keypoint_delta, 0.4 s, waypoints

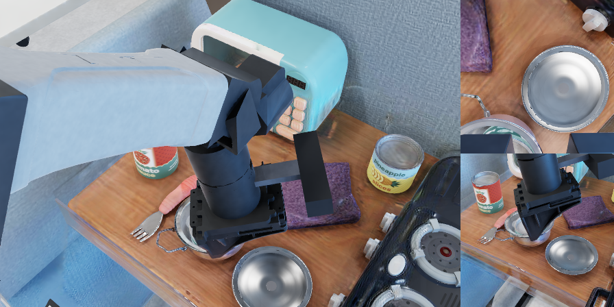R -19 515 287, 22 98 -3, 4 -4 -100, 11. Camera 569, 0 76 64, 100 0 0

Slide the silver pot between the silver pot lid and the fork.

R498518504492501483492501504
